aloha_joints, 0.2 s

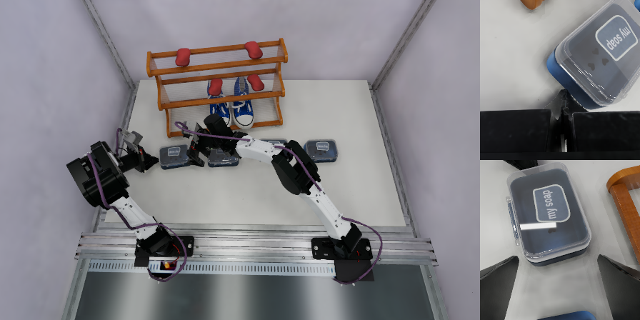R joints 50 144 111 2 -30 -17, 356 243 46, 8 90 -44, 100 -9 -1, 94. L joints 38 106 50 -15 63 49, 333 387 20, 66 -62 -42, -52 -78 33, 0. Camera -163 29 960, 47 2 -88, 2 -100 -1
[0.658, 1.858, 0.876, -0.263, 1.106, 0.849, 0.00, 0.868, 2.516, 1.943, 0.033, -0.532, -0.295, 1.00]

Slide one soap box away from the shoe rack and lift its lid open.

[0.659, 1.857, 0.885, -0.266, 1.116, 0.848, 0.00, 0.868, 2.512, 1.937, 0.037, -0.526, -0.291, 1.00]
